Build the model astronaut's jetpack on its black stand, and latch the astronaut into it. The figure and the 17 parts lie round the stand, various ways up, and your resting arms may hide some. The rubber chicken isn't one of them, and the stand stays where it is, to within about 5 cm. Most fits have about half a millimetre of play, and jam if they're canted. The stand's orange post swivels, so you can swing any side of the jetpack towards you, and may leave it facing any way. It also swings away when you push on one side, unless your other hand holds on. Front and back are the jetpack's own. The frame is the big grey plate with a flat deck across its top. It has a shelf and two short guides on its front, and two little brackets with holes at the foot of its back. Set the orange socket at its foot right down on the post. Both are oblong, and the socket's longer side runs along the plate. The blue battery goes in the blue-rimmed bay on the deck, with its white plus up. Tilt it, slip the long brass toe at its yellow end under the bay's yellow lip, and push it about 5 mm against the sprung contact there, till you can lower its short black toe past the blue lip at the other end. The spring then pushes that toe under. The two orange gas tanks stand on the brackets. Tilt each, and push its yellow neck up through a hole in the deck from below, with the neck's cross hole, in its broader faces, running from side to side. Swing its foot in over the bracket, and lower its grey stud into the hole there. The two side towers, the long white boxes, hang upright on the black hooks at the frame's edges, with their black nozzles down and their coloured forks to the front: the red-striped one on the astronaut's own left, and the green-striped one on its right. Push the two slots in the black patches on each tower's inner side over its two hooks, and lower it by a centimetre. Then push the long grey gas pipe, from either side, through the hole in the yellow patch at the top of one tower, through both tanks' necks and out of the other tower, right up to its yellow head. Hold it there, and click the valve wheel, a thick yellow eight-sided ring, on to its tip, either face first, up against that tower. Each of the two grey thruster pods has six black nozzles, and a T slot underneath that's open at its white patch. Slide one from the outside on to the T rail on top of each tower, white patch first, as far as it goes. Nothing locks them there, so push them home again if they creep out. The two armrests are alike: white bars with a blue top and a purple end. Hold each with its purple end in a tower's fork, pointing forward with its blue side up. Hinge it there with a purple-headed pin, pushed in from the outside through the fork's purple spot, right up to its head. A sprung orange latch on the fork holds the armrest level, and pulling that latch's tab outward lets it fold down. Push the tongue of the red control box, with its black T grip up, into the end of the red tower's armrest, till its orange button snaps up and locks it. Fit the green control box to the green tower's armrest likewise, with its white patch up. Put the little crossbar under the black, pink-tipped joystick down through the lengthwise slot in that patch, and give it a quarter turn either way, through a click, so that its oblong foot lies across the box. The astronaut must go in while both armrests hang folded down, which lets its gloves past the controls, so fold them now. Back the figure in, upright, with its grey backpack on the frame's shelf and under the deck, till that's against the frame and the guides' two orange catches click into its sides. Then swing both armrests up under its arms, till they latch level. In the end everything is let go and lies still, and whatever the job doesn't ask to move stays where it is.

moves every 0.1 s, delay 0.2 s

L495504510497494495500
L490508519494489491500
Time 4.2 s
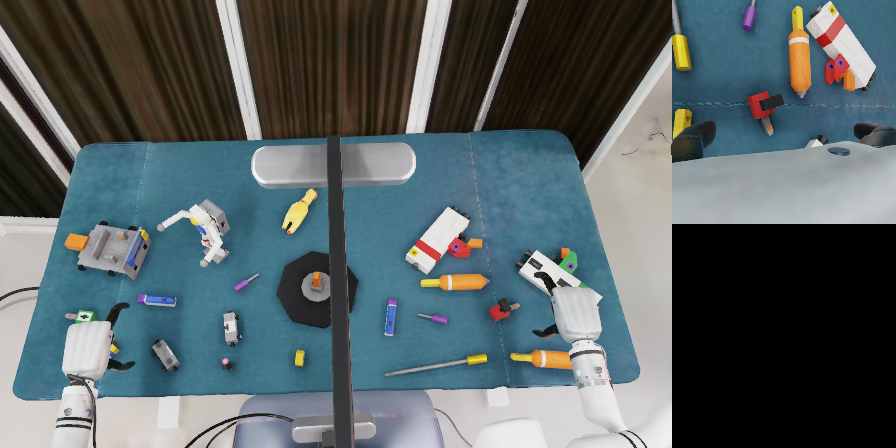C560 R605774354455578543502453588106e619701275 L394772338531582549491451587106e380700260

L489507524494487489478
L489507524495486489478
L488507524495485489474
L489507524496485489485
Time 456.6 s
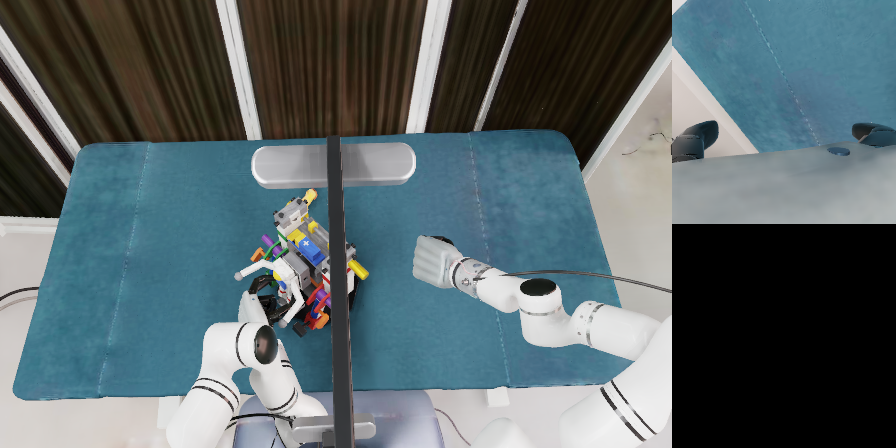C560 R557750363548586516418538543103e602654293 L472774366560521577421503561044e464713315

L505503503
L503501503
L502501501500501500490
L502502500499501501490
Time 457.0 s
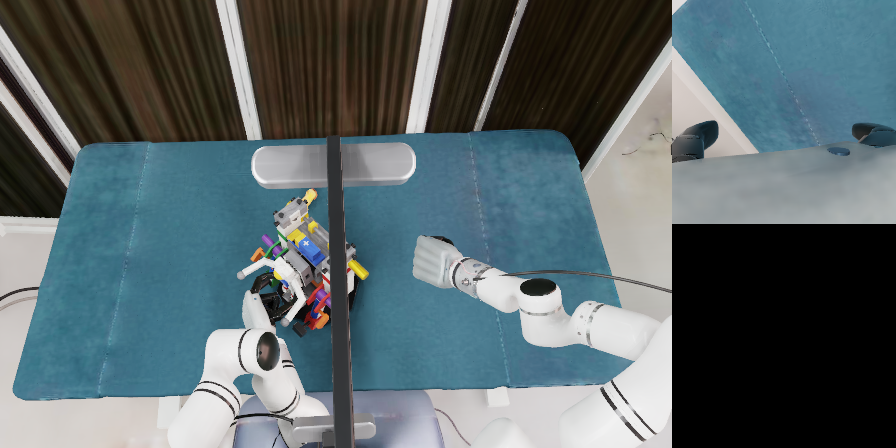C560 R557750363548586516418538543103e602654293 L473774368560514578420503561044e465715313

L502501501498500503490
L502499502497500504490
L503497503497500503490
L504497504497500503490
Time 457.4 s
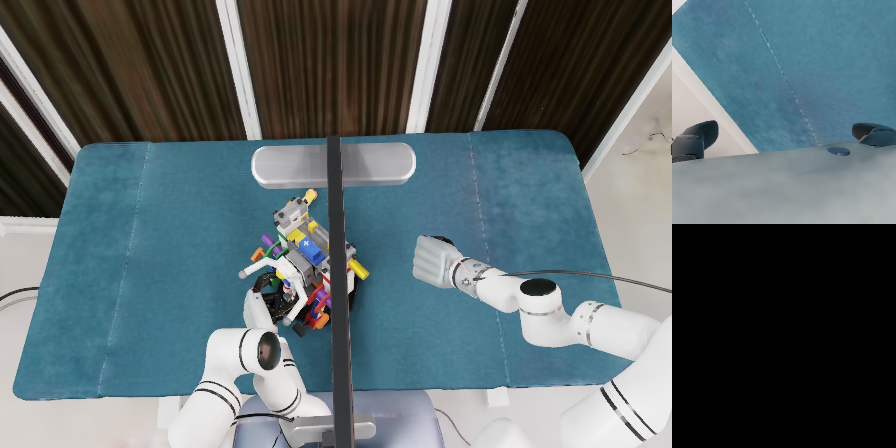C560 R557750363548586516418538543103e602654293 L474775368560518578421502561044e465714313

L504498503498500502490e506490501
L502499501e505494500
hold
hold
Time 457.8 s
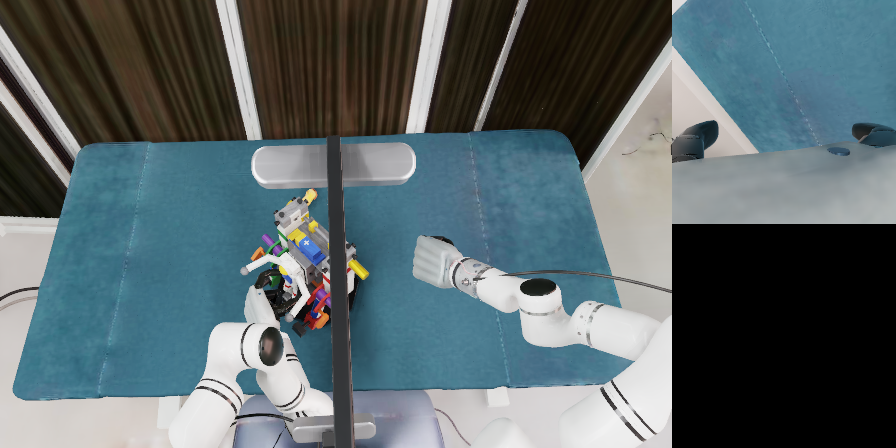C560 R557750363548586516418538543103e602654293 L475774369559522577420502560044e467711314

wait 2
L502500503
L504500505500501500490
L505499505
L503500503
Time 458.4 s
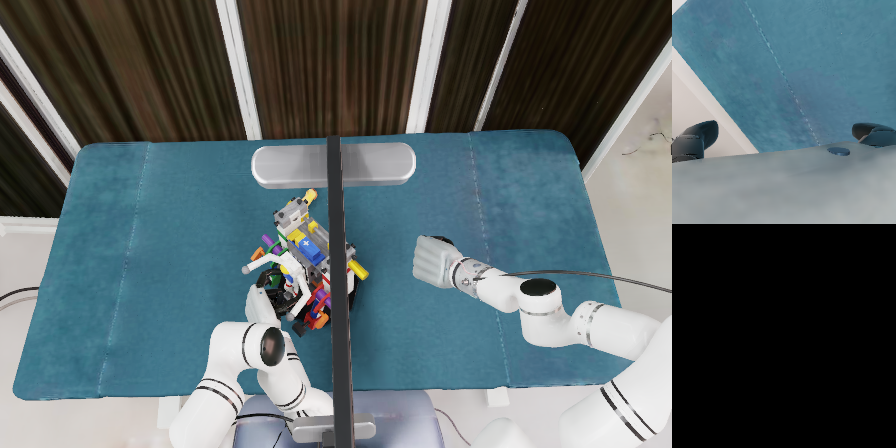C560 R557750363548586516418538543103e602654293 L476774369560523577421502561044e467711314

L502500501
L502500501
L502500501
L502500501
L502500501
L502500501
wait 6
L504500503
L505499505499501500490
L507499506
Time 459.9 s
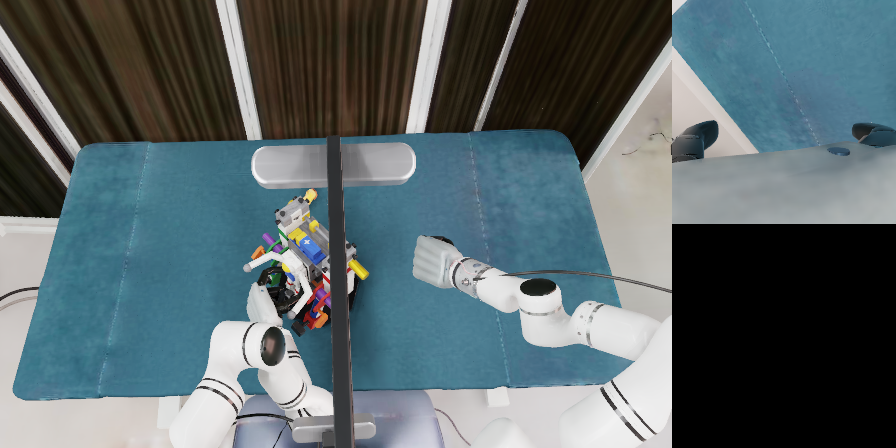C560 R557750363548586516418538543103e602654293 L476774370560523577421501561044e468710314

L508499507499502500490
L509498507
L510497506
L510497504
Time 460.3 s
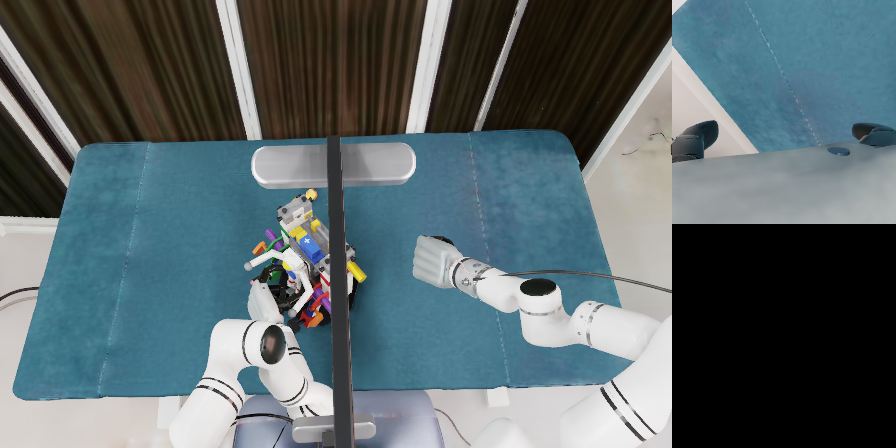C560 R557750363548586516418538543103e602654293 L477774372559525576421501561044e468709314

L509498503
L507498502
L505499501
L505499501
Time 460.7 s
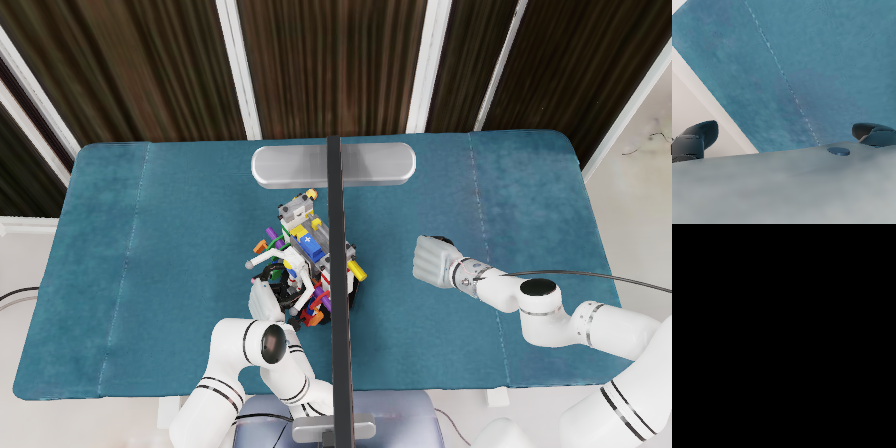C560 R557750363548586516418538543103e602654293 L477774372559526577420501561044e468709315

L506498501
L506498501
L506498501
L505499501
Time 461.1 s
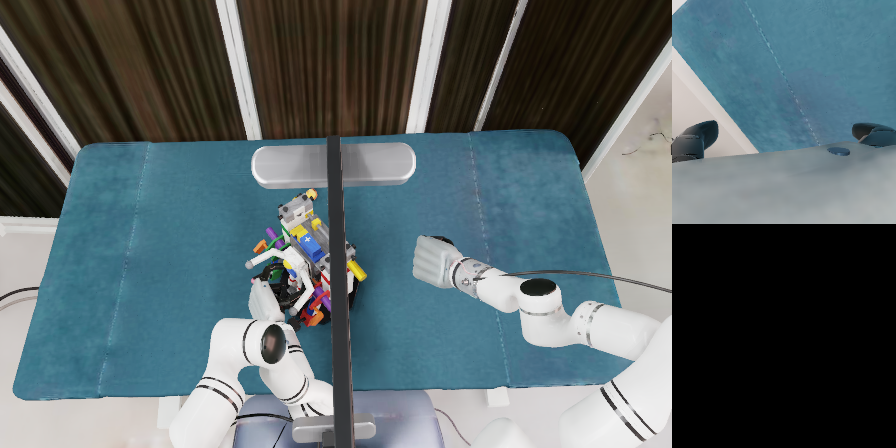C560 R557750363548586516418538543103e602654293 L477774372559525576421502561044e468708315

L505499501
L505498501
L505498501
L505499501
L505499501
L505498501
L505498501
L505499501
L503497503499506501490
L500496505498511503490
L502497507499508502490
L503499507
L504500505
L503501503
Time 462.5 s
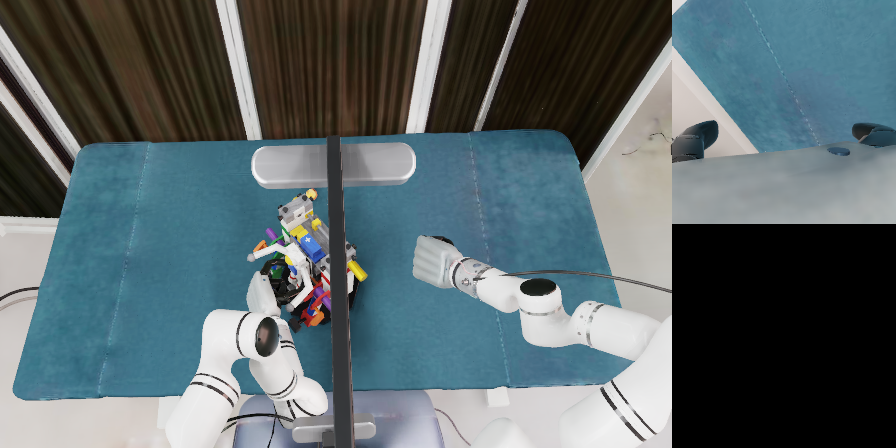C560 R557750363548586516418538543103e602654293 L478774374566529570427501569044e465705317

L503500500
L504499499
L503498499
L502497500
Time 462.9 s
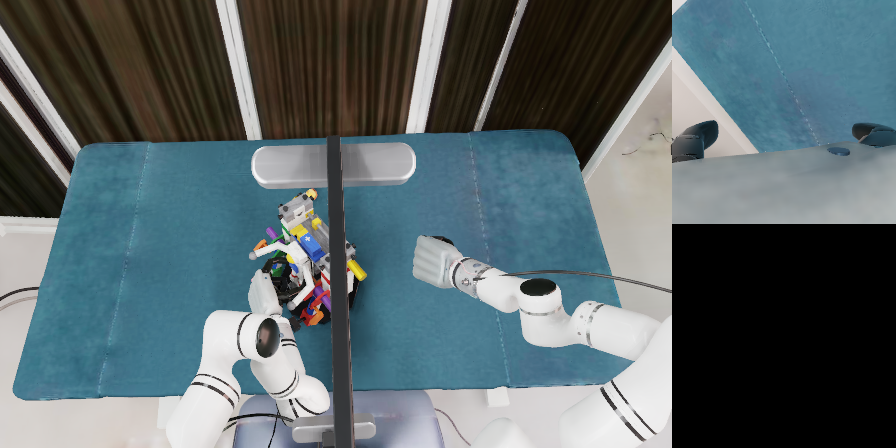C560 R557750363548586516418538543103e602654293 L478774375566528570427501568044e466706316

L501498502
L501499503
L501499502
L501499500
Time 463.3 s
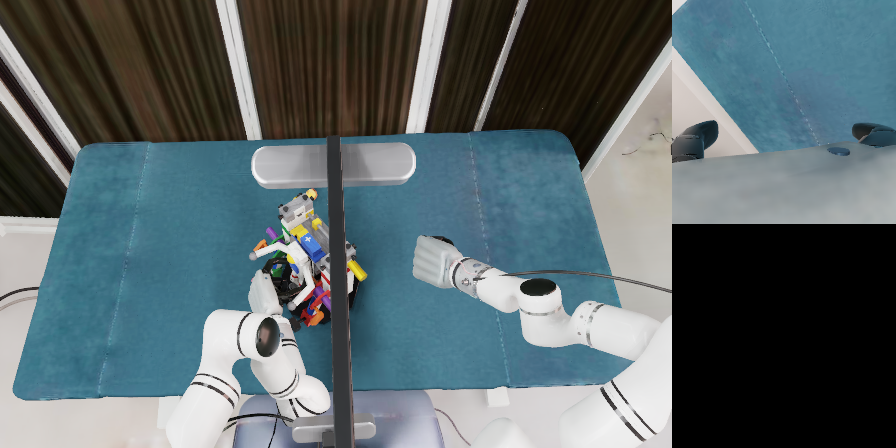C560 R557750363548586516418538543103e602654293 L478774374566529570427501568044e466705316

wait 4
L501499500500501500514
L501499501500501500514
L501500501500500500514
hold
L498502499
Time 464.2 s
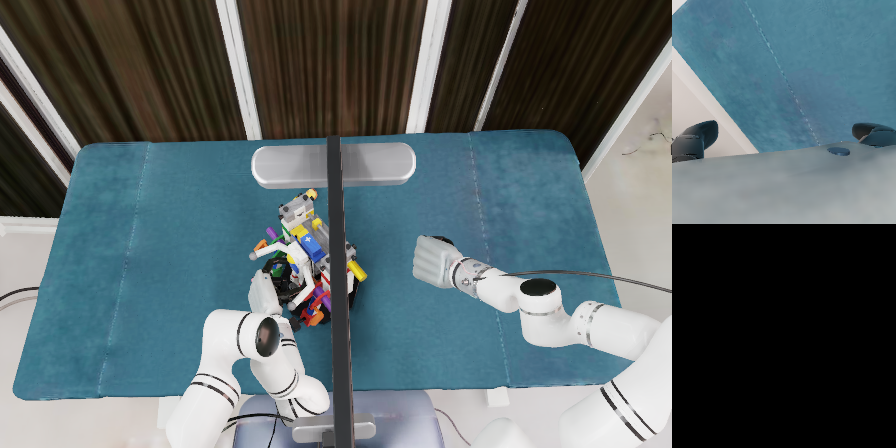C560 R557750363548586516418538543103e602654293 L479773375566528569427501569045e466705317

L497503498
L490506491
L482508484
L479511480
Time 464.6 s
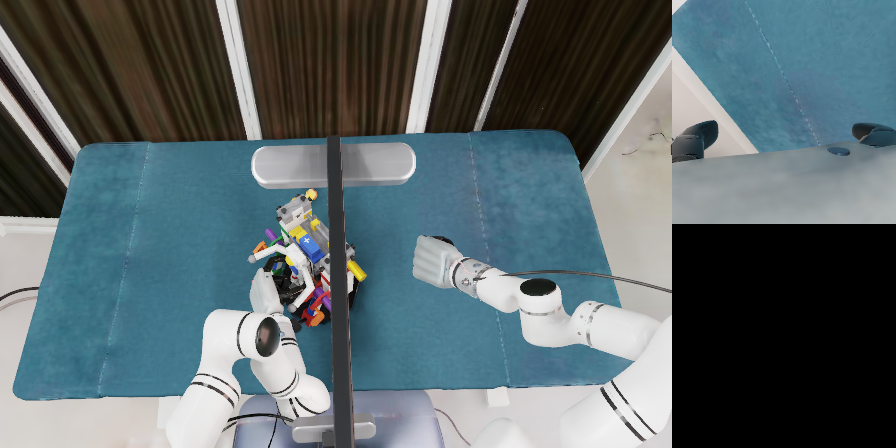C560 R557750363548586516418538543103e602654293 L479773375566527570427501569046e465706316

L480511481
L478506482492496501500
L474501482486492501500
L470484491485490498500
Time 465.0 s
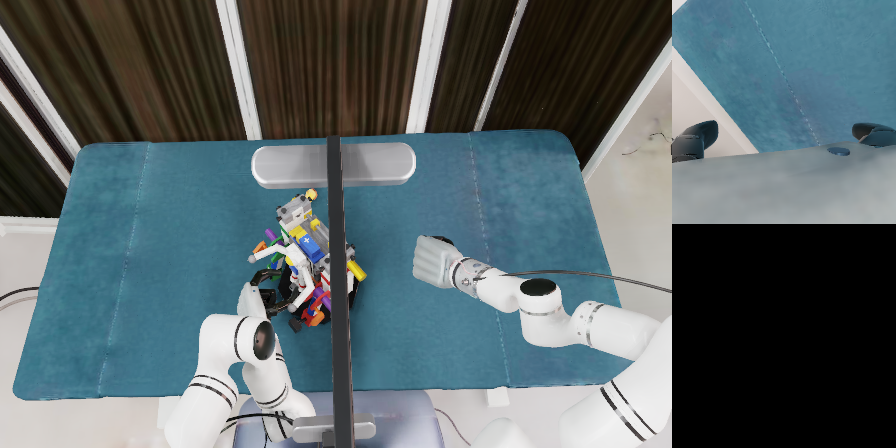C560 R557750363548586516418538543103e602654293 L472776367565529570427503568046e463707317

L468474496485489497500
L468461502486489495514
L470454505486490491514
L476452507487490490520
